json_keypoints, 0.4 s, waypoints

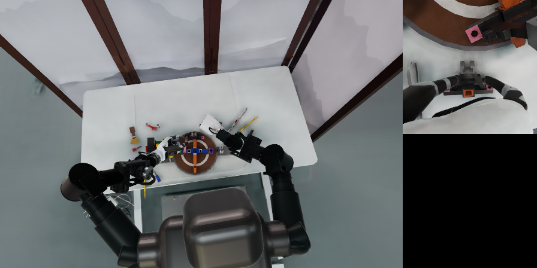R 526 -38 50, 21 -7 -97, 50 87 4, 34, tips -31 128 185, -36 177 193, -34 130 137, -57 133 135, -75 133 133. L 409 70 220, 25 -97 6, 83 18 -52, 25, tips 47 129 181, 54 170 189, 48 129 136, 70 130 131, 89 132 128. Camera 40 19 1244, 36 -2 -93, -8 -100 -2
{"right": {"points": [500.3, -29.0, 167.3, 512.7, -61.2, 49.3, 539.4, -14.5, 51.6], "thumb": [-31.1, 128.2, 184.7], "index": [-36.4, 176.8, 192.6], "middle": [-34.4, 130.3, 137.1], "ring": [-57.1, 132.6, 135.4], "little": [-75.4, 132.6, 133.3]}, "left": {"points": [379.0, 186.2, 212.3, 427.5, 74.2, 208.1, 390.0, 66.1, 231.7], "thumb": [47.2, 128.9, 181.4], "index": [53.8, 169.8, 189.5], "middle": [47.9, 129.1, 135.6], "ring": [69.6, 130.2, 131.1], "little": [88.6, 132.1, 128.1]}}

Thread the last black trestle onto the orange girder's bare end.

{"right": {"points": [500.2, -30.2, 156.6, 511.7, -68.1, 39.5, 540.8, -16.6, 40.7], "thumb": [-31.1, 128.3, 184.6], "index": [-36.4, 176.6, 192.6]}, "left": {"points": [379.1, 186.6, 211.2, 428.3, 74.7, 206.6, 389.1, 66.4, 231.2], "thumb": [46.8, 130.3, 180.7], "index": [53.5, 168.1, 189.1], "ring": [69.5, 130.2, 130.9]}}
